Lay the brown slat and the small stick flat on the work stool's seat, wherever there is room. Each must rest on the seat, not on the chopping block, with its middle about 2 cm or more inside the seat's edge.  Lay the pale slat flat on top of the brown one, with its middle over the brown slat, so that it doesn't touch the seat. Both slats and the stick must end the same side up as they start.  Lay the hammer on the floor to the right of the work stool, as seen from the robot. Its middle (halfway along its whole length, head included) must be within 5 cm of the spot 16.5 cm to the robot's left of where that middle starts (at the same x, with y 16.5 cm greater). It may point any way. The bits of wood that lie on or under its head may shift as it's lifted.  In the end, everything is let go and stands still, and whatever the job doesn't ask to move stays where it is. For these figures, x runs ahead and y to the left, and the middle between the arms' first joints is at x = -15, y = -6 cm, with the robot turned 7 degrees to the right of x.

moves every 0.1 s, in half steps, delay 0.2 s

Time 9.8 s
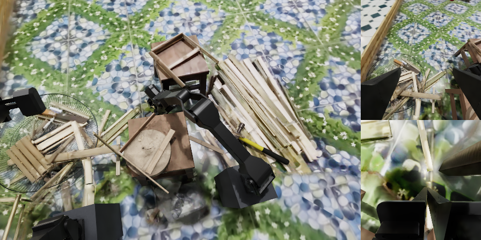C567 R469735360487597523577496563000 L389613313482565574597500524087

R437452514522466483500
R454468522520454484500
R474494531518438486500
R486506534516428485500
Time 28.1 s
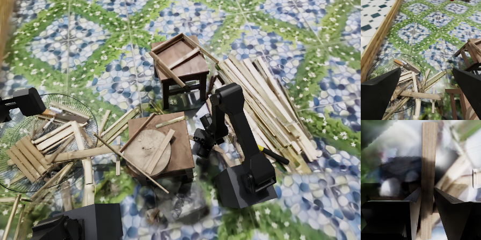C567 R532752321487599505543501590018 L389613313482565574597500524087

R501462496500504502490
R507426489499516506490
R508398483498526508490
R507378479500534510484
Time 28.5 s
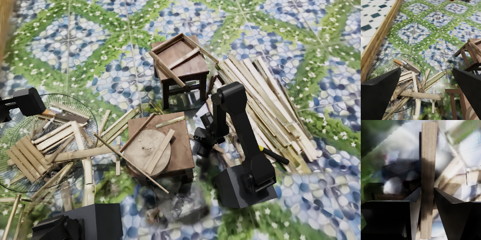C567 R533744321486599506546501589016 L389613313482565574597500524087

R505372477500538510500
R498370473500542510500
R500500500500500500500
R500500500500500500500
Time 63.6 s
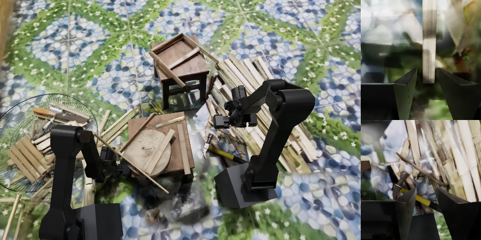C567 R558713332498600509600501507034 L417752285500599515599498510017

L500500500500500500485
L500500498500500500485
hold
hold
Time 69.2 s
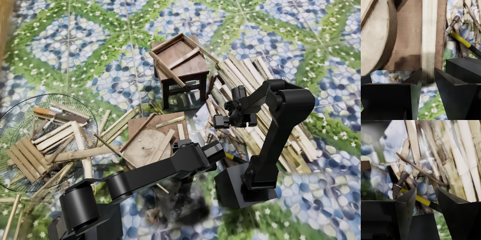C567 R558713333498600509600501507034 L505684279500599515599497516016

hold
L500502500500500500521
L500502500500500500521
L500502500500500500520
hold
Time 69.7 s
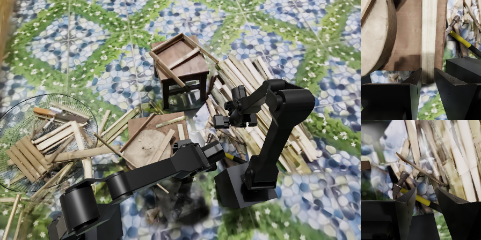C567 R558713333498600509600501507034 L505684279500599515599497516037

hold
hold
hold
hold
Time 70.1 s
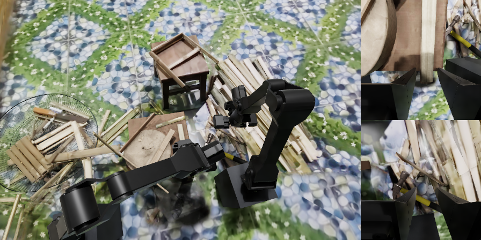C567 R558713333498600509600501507034 L505684279500599515599497516036

L498468498
L494438492
L477410482
L461402473
L463422475
L471444481
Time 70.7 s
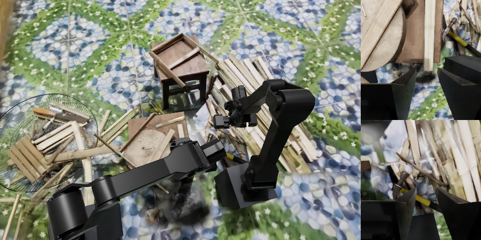C567 R558713333498600509600501507034 L501669276500599515599497515036

L486474489
L495492497
hold
hold
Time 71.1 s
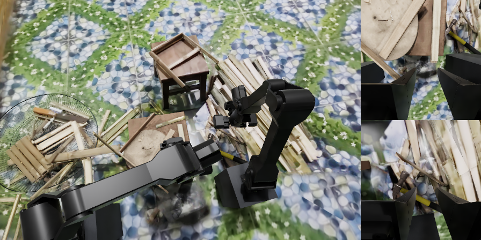C567 R558713333498600509600501507034 L497661273500599515599497515035

hold
hold
hold
hold
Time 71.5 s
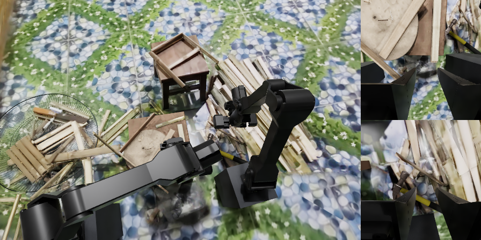C567 R558713333498600509600501507034 L497661273500599515599497515035

hold
hold
hold
hold
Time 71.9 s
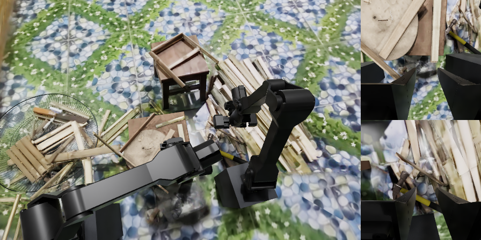C567 R558713333498600509600501507034 L497661273500599515599497515035

hold
hold
hold
hold
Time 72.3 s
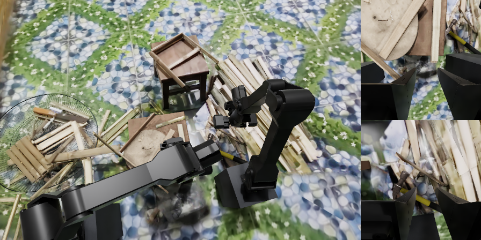C567 R558713333498600509600501507034 L497661273500599515599497515035

done
